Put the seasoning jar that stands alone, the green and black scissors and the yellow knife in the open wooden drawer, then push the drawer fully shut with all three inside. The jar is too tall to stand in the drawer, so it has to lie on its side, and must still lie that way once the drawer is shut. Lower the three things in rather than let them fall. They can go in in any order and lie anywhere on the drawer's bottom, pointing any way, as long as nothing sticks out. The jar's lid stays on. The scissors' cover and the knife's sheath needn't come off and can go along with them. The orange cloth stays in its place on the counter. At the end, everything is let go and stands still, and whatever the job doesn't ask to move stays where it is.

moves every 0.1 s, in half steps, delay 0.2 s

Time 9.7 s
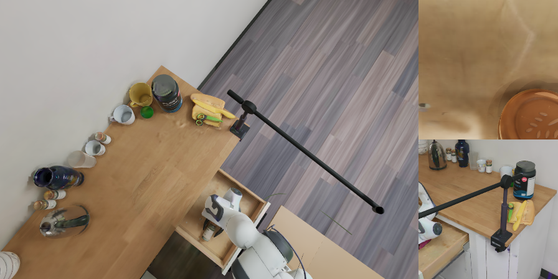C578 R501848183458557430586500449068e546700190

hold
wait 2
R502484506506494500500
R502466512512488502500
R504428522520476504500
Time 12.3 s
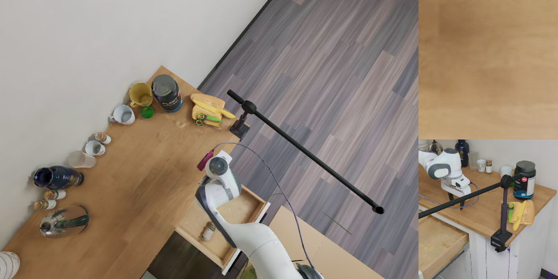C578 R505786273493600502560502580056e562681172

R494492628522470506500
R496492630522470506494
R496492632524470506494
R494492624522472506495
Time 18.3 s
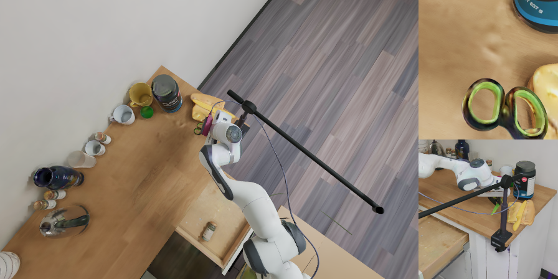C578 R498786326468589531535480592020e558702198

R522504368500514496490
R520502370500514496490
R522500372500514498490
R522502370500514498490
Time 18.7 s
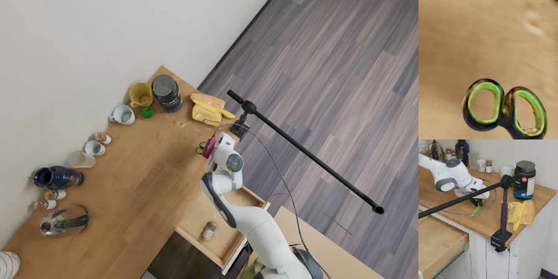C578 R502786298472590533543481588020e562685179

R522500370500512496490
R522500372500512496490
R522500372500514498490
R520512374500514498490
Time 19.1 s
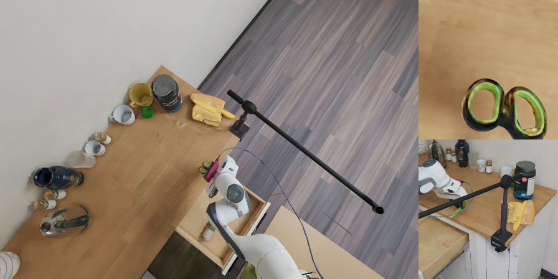C578 R506786271477591534551481584020e570676161

R518524374500514498490
R516548386500514496490
R513564396500514496490
R507590418500512498490
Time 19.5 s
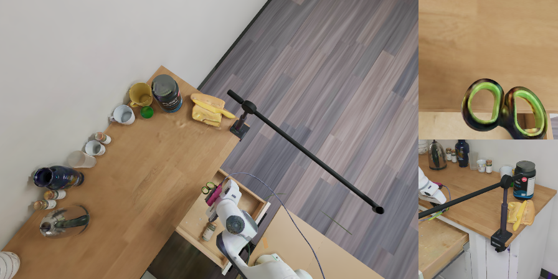C578 R510790244482592535560482578020e579672146

R503604436500510500490
R498622464500510500490
R490628482500508500490
R488636496502510500490e489552694
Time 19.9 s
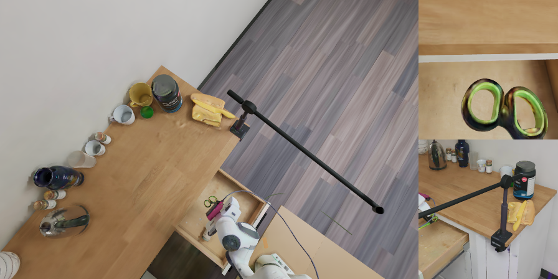C578 R513809227487593535566482573020e574673147

R490618492502508502490e498550668
R492642502502508504490e497572688
R490642512504508506490e498584680
R486642512504506506490e494594666
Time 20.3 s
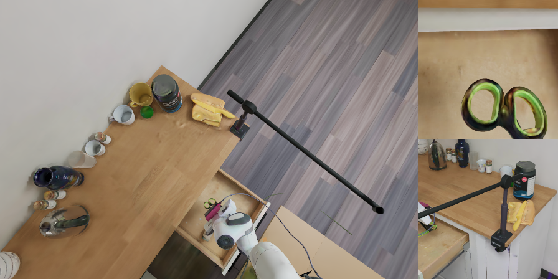C578 R512825224491594534568481570020e570678167

R484606510504502504490e492578616
R488558506
R494510504
R496510500
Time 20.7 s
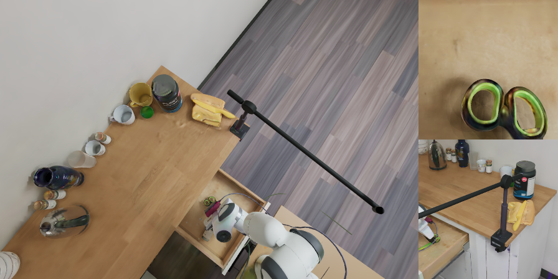C578 R511849225491593535571481568020e569693193

R498514498
R496508502
R496502502500500502524
R496500502500500502524
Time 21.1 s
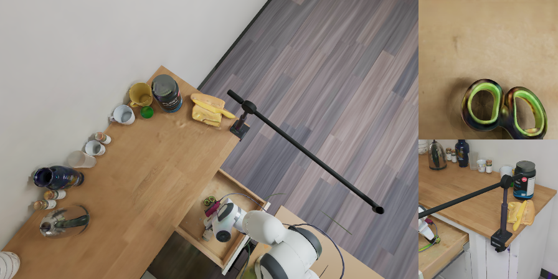C578 R511851225491593535571481568020e569694195

R496500500500498502518
hold
hold
hold
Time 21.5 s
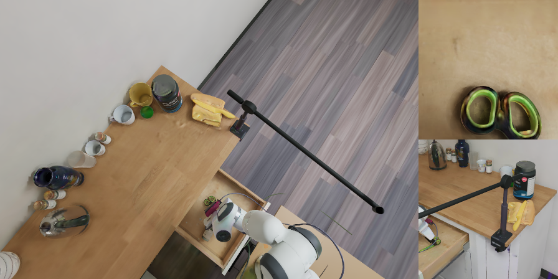C578 R511851225491593536571481568042e569694195

hold
hold
hold
hold
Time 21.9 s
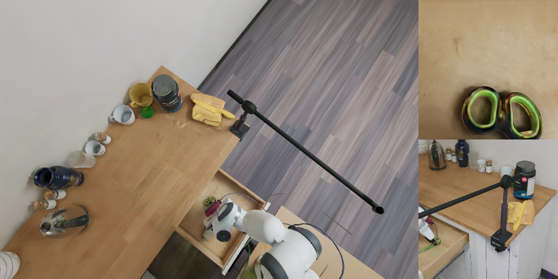C578 R511851225490593535571482568042e569694195

hold
R504484504500500498500
R506466508500498496500
R512426512502496494500
R516402514502496492500
R520382516502494490500
R520386516500494490500
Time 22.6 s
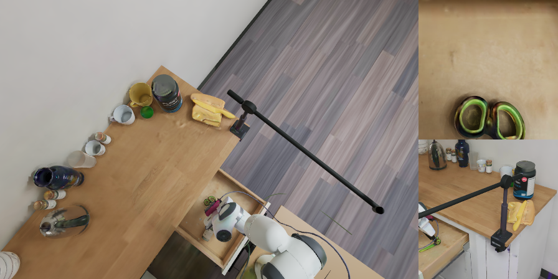C578 R511841228491593536569479569042e569688187

R516428508498496494500
R516426516498496492500
R516406530500494490500
R519370562502490488500e508474370
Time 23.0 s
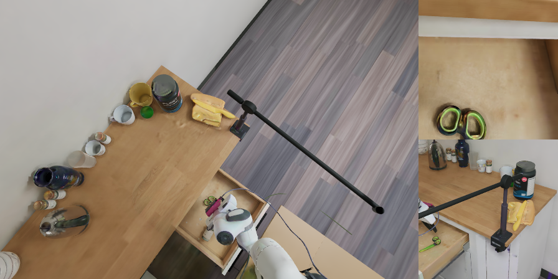C578 R514822231495592538565475571042e570677165

R521364570502490488500e516482388
R519380596500488488500e519492450
R516392616500488488500e514498498
R510436620498492490500
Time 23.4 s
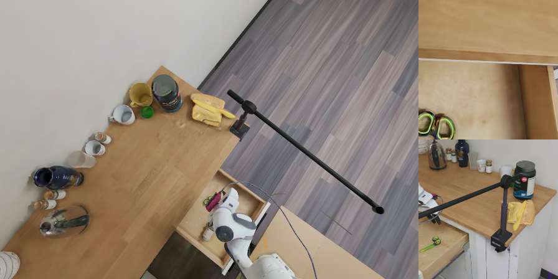C578 R517802243500592539559468574042e571673150

R502476612498492492500
R502486626500492492500
R504486630502494492500
R496494626502494492500
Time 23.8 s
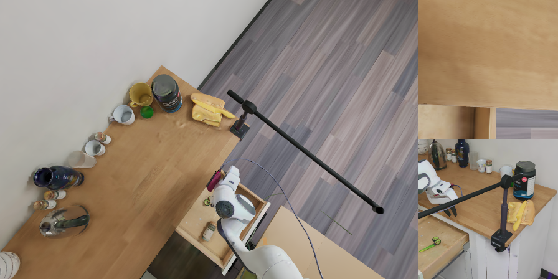C578 R520789268504592539551464578042e572675158

R498498626502494492500
R500494630502494492500
R498494628500494492500
R500494628500494492500
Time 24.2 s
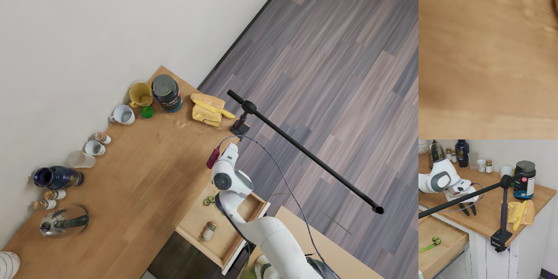C578 R520788295507591541546460579042e570682178

R498494628500494492500
R498494622502494492500
R496496616502494492500
R495496594500496492500
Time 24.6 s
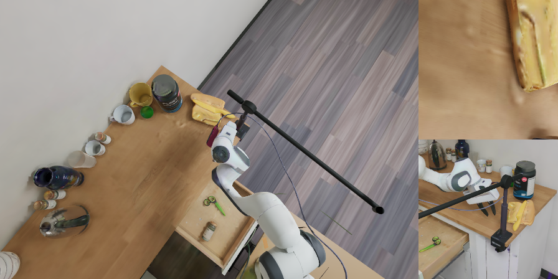C578 R521788322510590542540457581042e568695195

R495494578500496494500
R493492550
R496494530
R496498510
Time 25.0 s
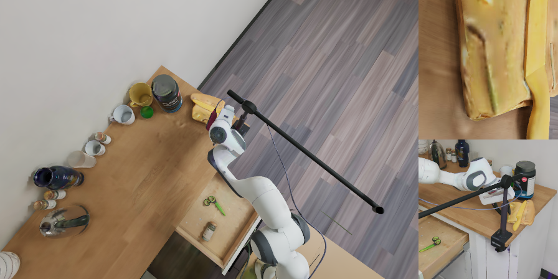C578 R522788341513589544536455582042e565709207

R494496502
R494498496
R496496498
R496498498
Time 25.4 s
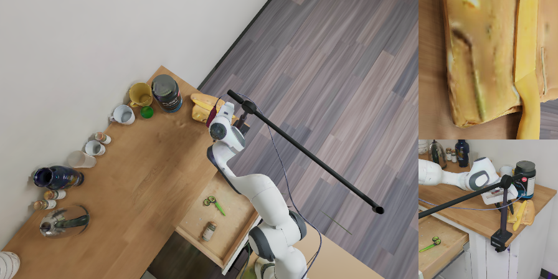C578 R522787344513589544535455582042e564713209

R496498498
R496498498
hold
hold
hold
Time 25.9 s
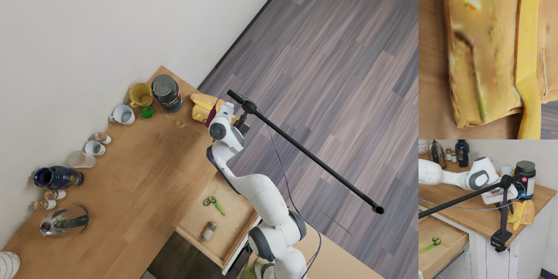C578 R521787343513589544535455582042e564713209

hold
R504508510498498502500
R510516522
R517532544496496508500
R517542554494494510500
R515548550494494510500
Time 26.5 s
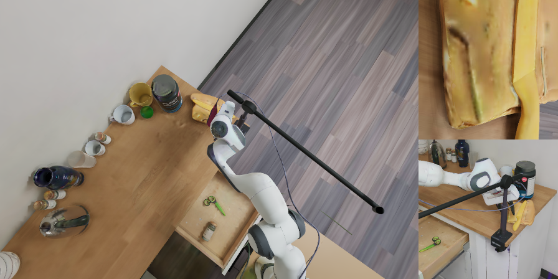C578 R522789346511590543535456583042e564717211

R507548540496498506500
R496536522
R498526514
R500514508
